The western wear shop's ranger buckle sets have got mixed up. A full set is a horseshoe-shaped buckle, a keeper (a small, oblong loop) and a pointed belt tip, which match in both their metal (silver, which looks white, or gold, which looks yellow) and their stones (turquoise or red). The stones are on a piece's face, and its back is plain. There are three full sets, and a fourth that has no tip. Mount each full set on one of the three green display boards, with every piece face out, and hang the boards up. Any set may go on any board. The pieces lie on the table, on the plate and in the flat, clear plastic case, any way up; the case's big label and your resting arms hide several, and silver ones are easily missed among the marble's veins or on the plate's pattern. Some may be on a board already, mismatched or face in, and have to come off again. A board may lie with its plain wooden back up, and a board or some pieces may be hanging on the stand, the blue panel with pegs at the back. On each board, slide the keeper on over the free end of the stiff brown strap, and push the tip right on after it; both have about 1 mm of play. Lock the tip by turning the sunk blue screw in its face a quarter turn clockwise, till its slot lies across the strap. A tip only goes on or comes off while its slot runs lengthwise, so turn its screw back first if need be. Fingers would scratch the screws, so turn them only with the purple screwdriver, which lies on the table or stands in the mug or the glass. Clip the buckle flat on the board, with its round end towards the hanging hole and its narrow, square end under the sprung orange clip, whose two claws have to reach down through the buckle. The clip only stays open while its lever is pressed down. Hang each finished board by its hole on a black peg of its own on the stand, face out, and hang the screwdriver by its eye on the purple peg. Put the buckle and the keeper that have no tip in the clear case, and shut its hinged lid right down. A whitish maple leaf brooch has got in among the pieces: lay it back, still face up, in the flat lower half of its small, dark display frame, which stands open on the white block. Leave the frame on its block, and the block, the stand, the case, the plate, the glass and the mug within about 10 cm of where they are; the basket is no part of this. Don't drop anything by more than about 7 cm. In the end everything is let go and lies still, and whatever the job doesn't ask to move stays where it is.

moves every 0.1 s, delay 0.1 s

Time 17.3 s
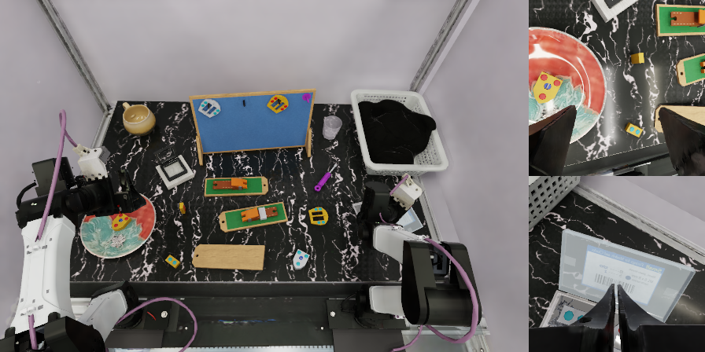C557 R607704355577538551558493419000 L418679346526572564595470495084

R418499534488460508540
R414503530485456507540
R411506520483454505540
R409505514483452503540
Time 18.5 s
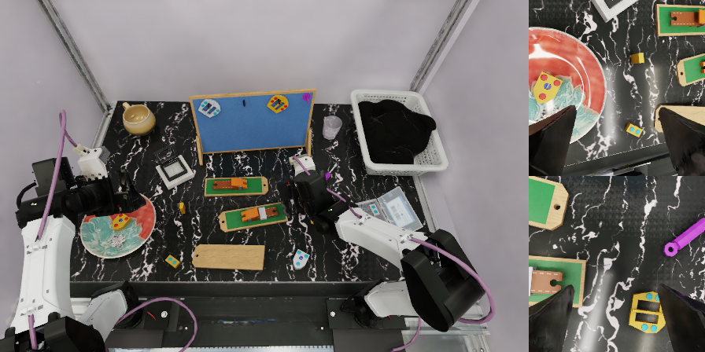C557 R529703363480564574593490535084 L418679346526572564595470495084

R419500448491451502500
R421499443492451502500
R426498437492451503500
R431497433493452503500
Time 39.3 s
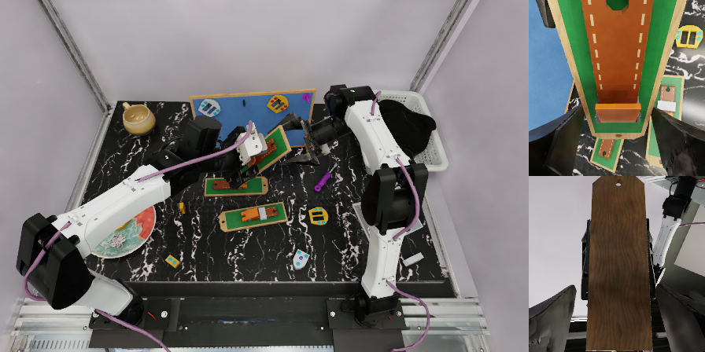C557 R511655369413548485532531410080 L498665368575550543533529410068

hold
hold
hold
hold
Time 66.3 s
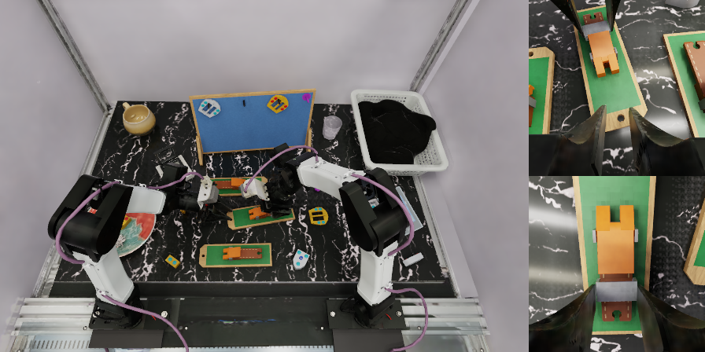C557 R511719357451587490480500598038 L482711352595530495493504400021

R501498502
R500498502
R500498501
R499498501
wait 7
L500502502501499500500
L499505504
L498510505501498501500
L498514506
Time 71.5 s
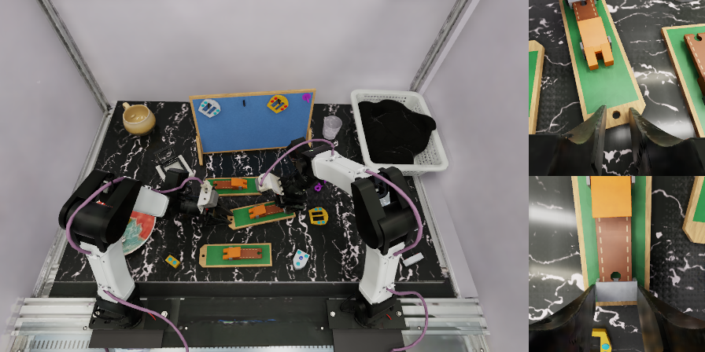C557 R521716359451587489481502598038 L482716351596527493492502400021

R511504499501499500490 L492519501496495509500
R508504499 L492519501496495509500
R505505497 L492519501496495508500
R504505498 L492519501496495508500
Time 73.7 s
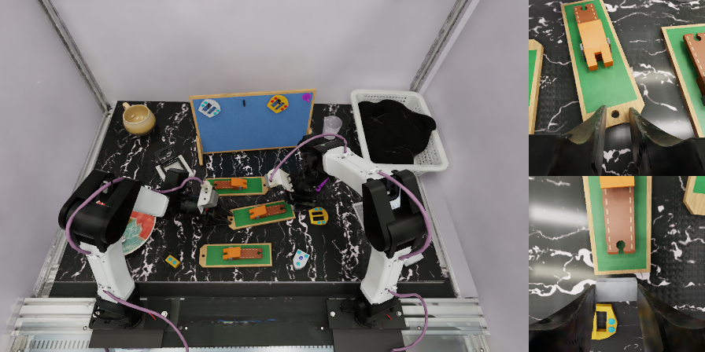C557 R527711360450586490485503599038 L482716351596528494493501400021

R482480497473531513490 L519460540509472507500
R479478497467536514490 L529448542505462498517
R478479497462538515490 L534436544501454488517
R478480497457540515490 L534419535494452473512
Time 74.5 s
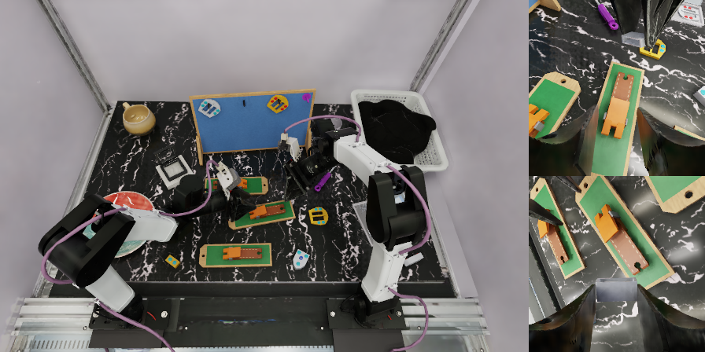C557 R520698362425566491540555573038 L500695356589520541544483412038

R481464508446533518490 L525453518494489478500
R484463512446531517490 L516462519500493485500
R488463514446528517490 L511467519503494489500
R491470515454523513490 L505468514505495491500
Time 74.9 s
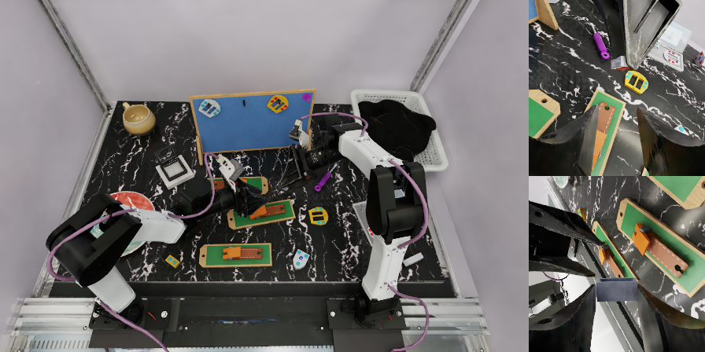C557 R517688364414551492547584527038 L506689357587512547548465420038

R493476514462518510490 L505467513507496492500
R494485510474511507490 L505467513508496492500
R494491507483506505490 L505467513508496492500
R495496506489503505490 L504470511508497493500
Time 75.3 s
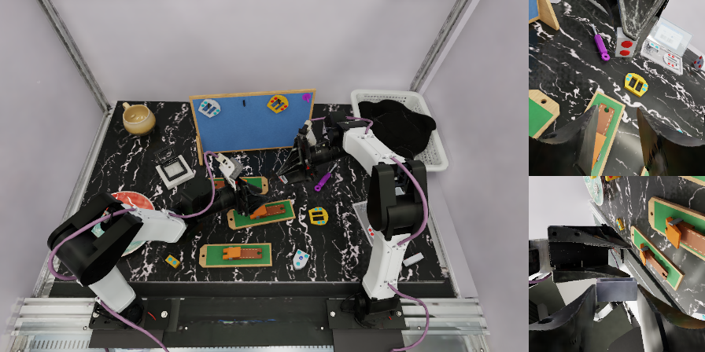C557 R516682367410543494543590492038 L507688359587511549549464421038

R496498506492501504490 L502478507506498495500
R496499505494501504490 L500487503504499497500
R497500505495500504490 L499493501
R498500503496500503490 L499495500
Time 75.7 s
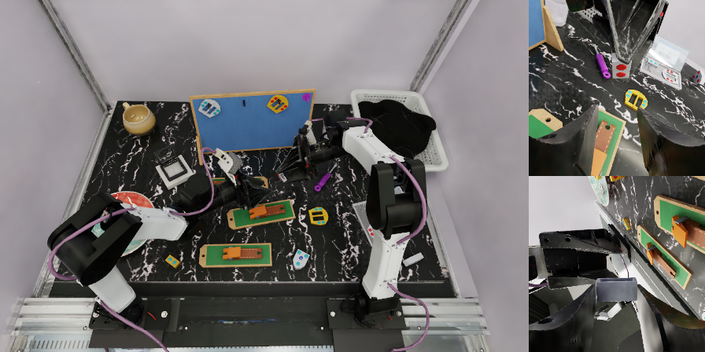C557 R515681367409541493542590487038 L508682361586504551549466420038

R499500502498500502490 L499497499
R499499501 L499498499
R500498499
hold
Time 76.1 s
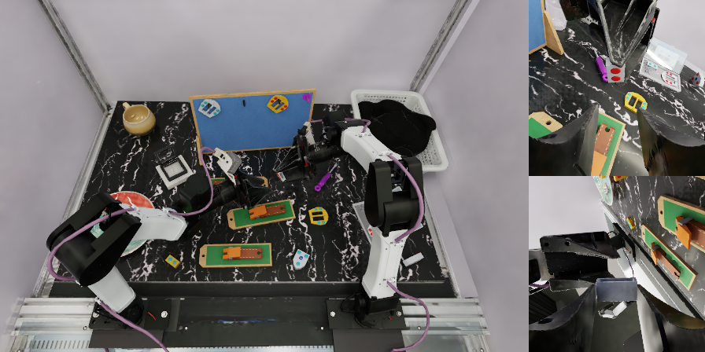C557 R515682368408539492540591485038 L508681361586502551549466419038

hold
L500502500
L500502499
L500502499
L500502499
L500502500
L500502499
L500502499
L500502500
L500502499
L500502500
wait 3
L507502506498497500500
L514502513497494500500
L521500515498495500500
L524503515498496500500
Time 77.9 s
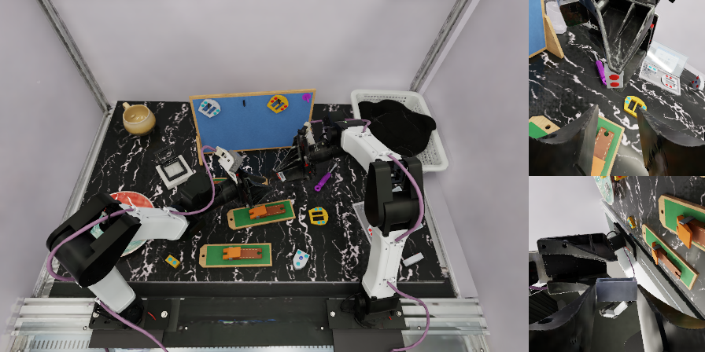C557 R515681368408539492539591484038 L510679362585501552549466420038

L515511511496497501500
L507514508496498502500
L502513505496498502500
L501510505497498501500
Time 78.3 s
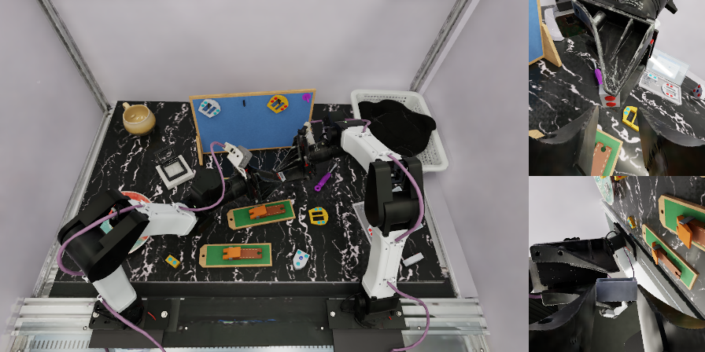C557 R515681368408539492539591484038 L514678364585501553550466421038

L501510505
L502509504
L502508504
L501504502
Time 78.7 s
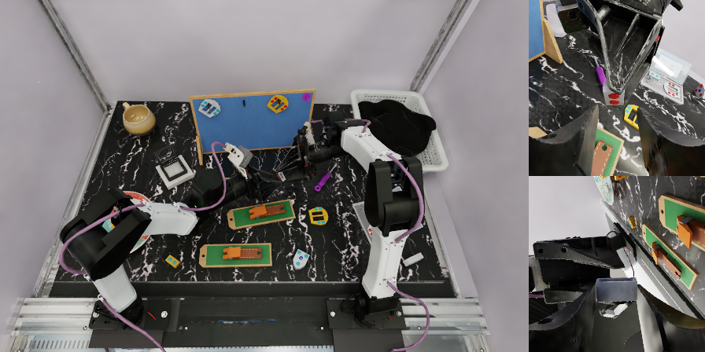C557 R515681368408539492539591484038 L514680365584503554551465422038

hold
hold
hold
hold
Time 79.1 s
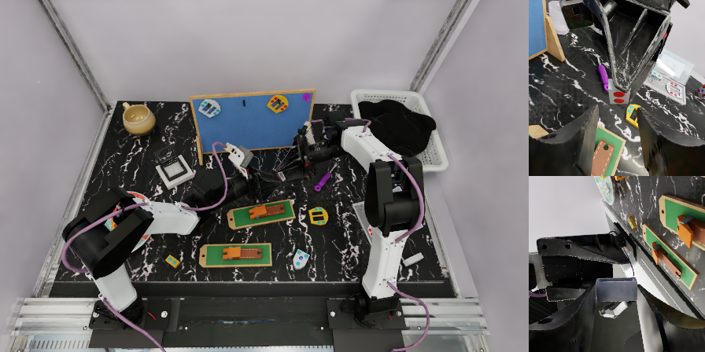C557 R515681368408539492539591484038 L514681366584503555552464423038

L501499500
L502499500
L503499501
L504500502
L504501503
L504502503
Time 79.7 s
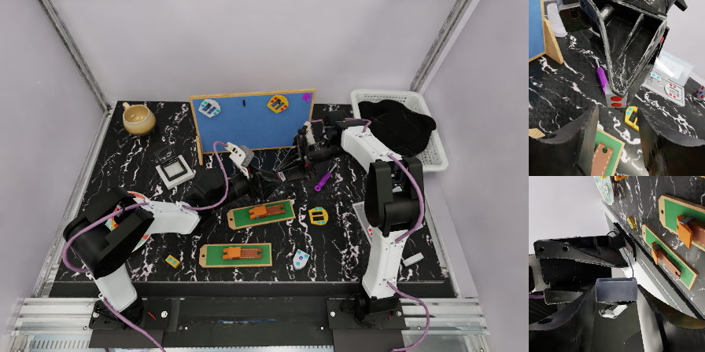C557 R515681368408539492540591485038 L515680366584502555552464422038

L505502503
L506502503
L505503503
L504504503
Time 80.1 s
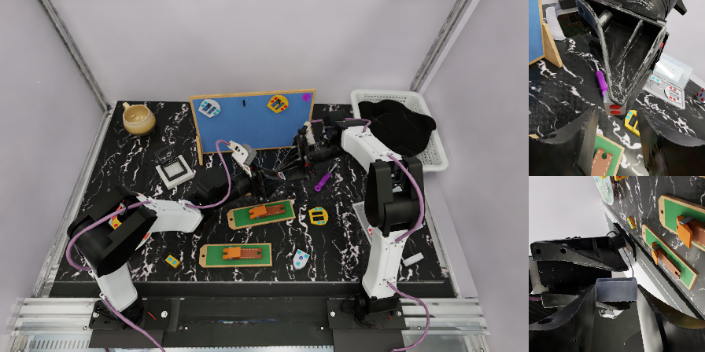C557 R515681368408539492540590485038 L517680367584501554551464422038

L502504502
L501505501
L500504500
L500504500
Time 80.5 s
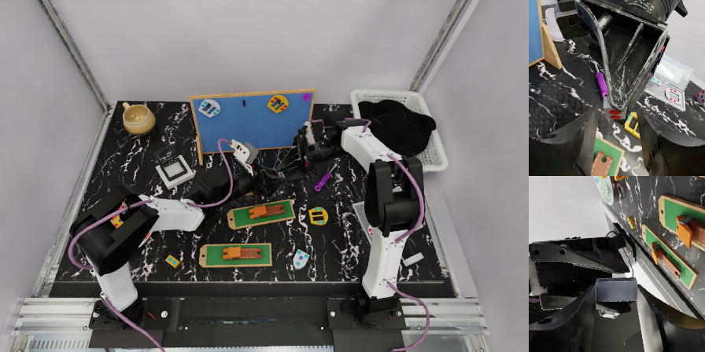C557 R515681368408539492540590485038 L518680368584502555551464422038

L500504500
L500504500
L500504500
L500503500
hold
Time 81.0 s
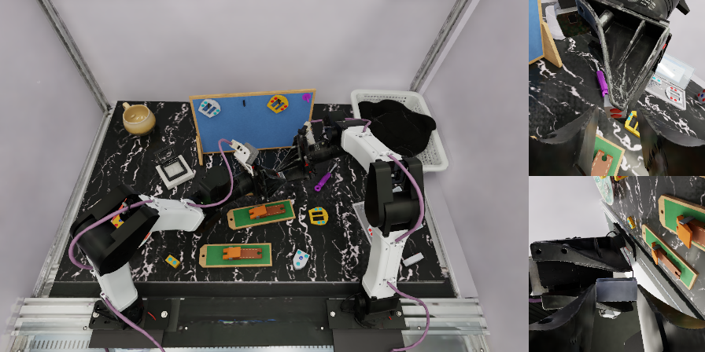C557 R515681368408539492540590485038 L518680368584503555552464422038

hold
hold
hold
L500500500501501500471
L500499500501501500471
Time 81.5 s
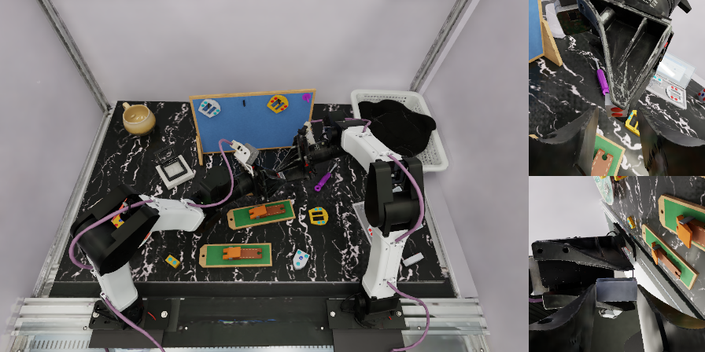C557 R515681368408539492540590484038 L518681368584503555552464422034

L500499500501501500479
L500499500501501500490
L500499500501501500490
L500499500501501499490
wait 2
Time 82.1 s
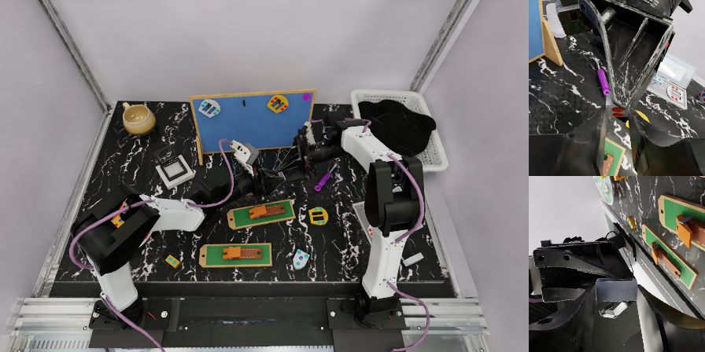C557 R515681368408539492540590484038 L518681368584503555552464423019

hold
L500498499
L501498498
L501499498
L501499498
hold
L500498499
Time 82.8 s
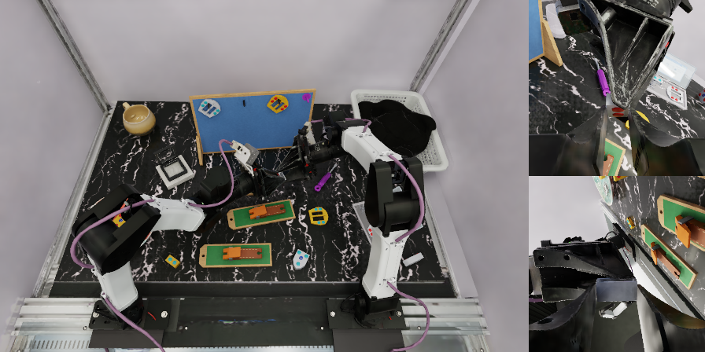C557 R515682368408539492540590484038 L518681368584503555552464423019

L500499498
L501499498
L501498498
L500498498
hold
hold
L500499498
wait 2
R500500500500500500514
R500500500500500500512
R500500501500500500510
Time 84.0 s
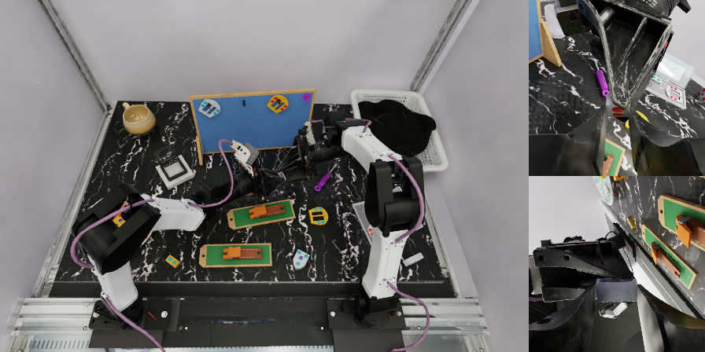C557 R515681368408539492540590484044 L519681367585502553550464421019

L497503504499496501490
L496504505498495502490
L496505505498495502490
R500500498498500500500 L496504505498496502490
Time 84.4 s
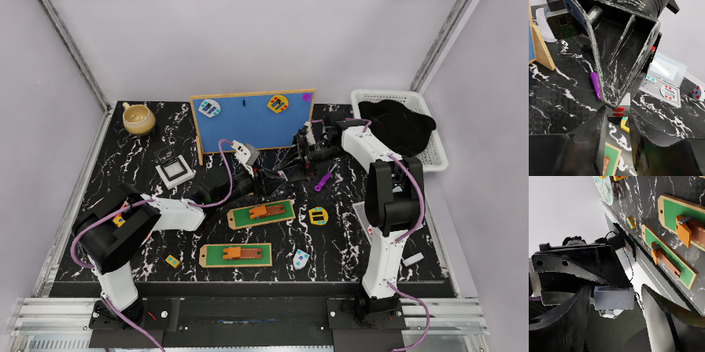C557 R515681368408539492540590484049 L519680367586500551548465420019

R501499495495500500500 L497504504498496502490
R512493493493500500500 L497504503498497502490
R524487492491500500500 L498502501
R533485501498500500500
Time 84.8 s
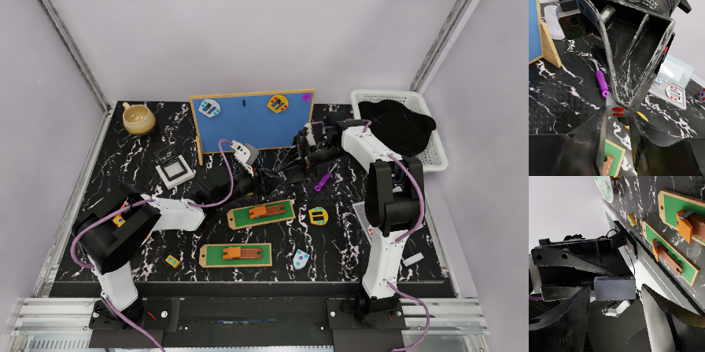C557 R516681367409539491540589481049 L518681368584502554551464422019

R538486511506500501500 L500498499
R527496509505499501500 L501497499
R514504503502497501500 L501497498
R504508497498497501500 L501498498
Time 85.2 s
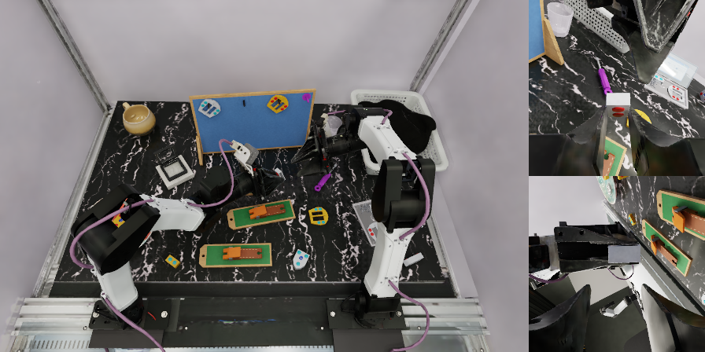C557 R526675370408539495539591485049 L518681368583504555552464423019

R500508498498497500500 L501498499
R500506500 L501499499
R500506501
R500506501
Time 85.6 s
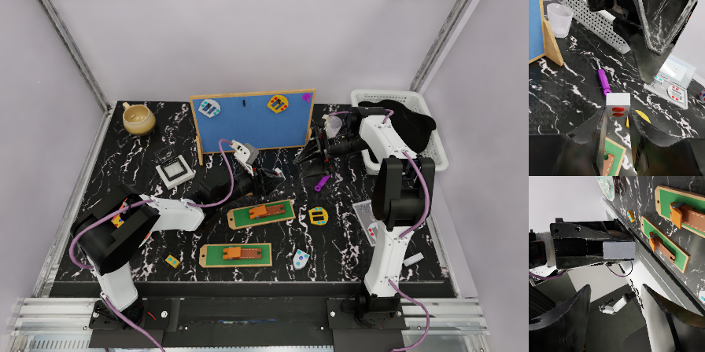C557 R527675369408539494540591485049 L518681368583503555552464423019

R500504500
hold
hold
hold
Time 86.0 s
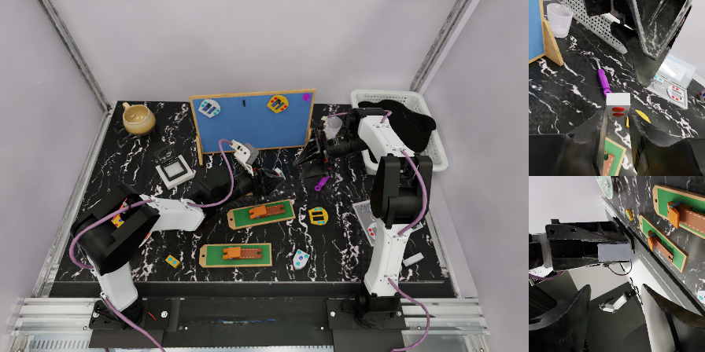C557 R527677369408539492540591485049 L518681368583503555552464423019

hold
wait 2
R509507499505501492500 L503515501500500509490
R518514497511501483500 L505530503499499519490
R537518491519504470500 L510543502503501534490
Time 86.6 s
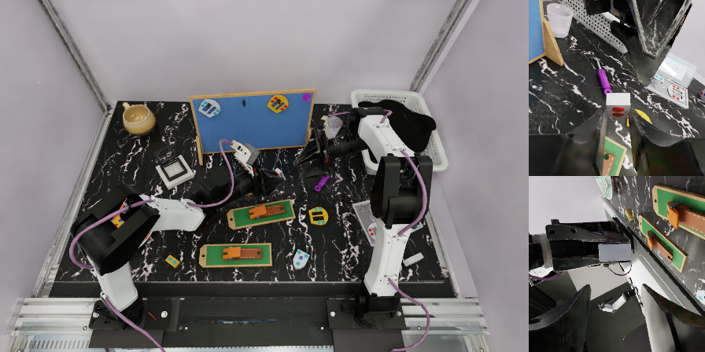C557 R527677369409541492541590485049 L518682368584505555553466422020

R553515484526506460500 L514548504508503544490
R569508483531511454500 L514549502514508551490
R578506487534514452500 L509556499517512557490
R583510488531518451500 L501563494518516560490
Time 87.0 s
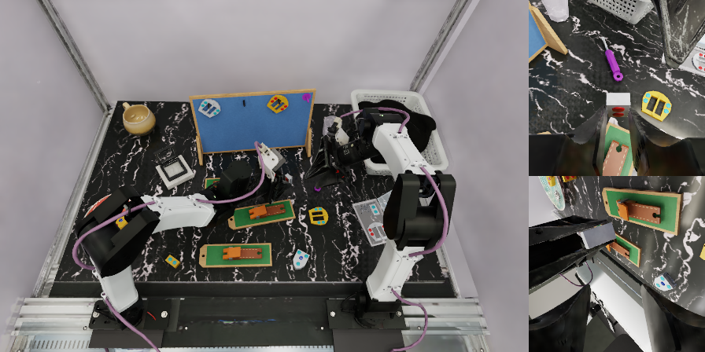C557 R540680362426567506567574500049 L525688367582526552555494417020

R586513489529522451500 L495563490518519561490
R589511489527525451500 L490556486518524559490
R592506488527528452500 L488548485518527558490
R589501486525529455500 L485541483518530556490
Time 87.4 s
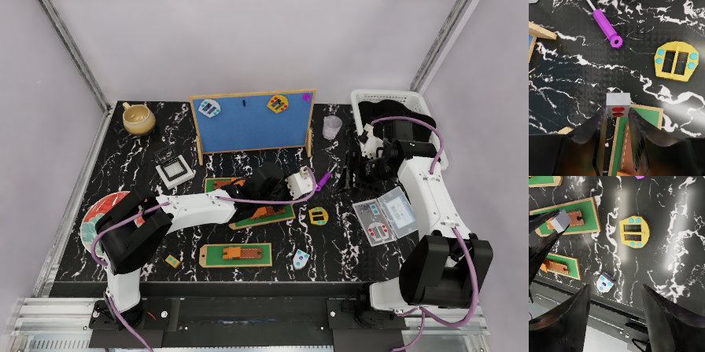C557 R562682354463586536592539501049 L528699363570556545529534411020

R585498483524530458500 L483537482517532555490
R566499485519525468500 L481533479515535554490
R549500488514519477500 L480529479514537553490
R533499498510513486500 L479523478512539551490
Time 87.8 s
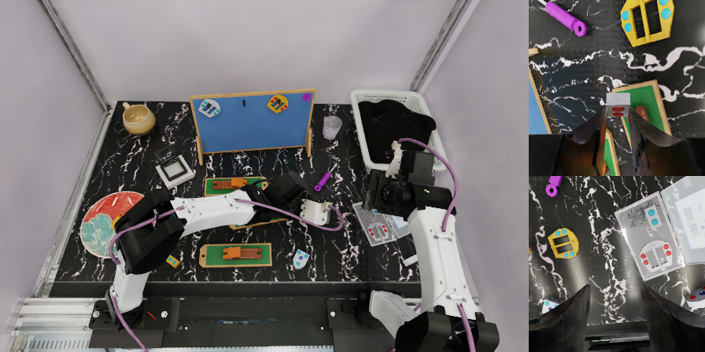C557 R581683345502582557598508484049 L528705357553576537480554418020

R523500504507509490500 L477520477511540551490
R517499507505507493500 L478518477509541549490
R514499507505505494500 L479516477508541547490
R513498507505505495500 L479516479506538543490
